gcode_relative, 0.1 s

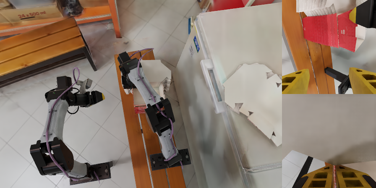R 407 -74 296, -1 4 -100, -5 -100 -4, 2. L 348 97 348, 9 -74 -66, -6 -67 74, 50. Camera 75 -68 1222, 29 -5 -96, -16 -99 0

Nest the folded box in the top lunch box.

T1 G91 G1 X0.0 Y-0.1 Z-3.5 A-1.0 B0.2 C-0.2 S1.0
T2 G91 G1 X0.0 Y0.0 Z0.0 A0.0 B0.0 C0.0 S49.7
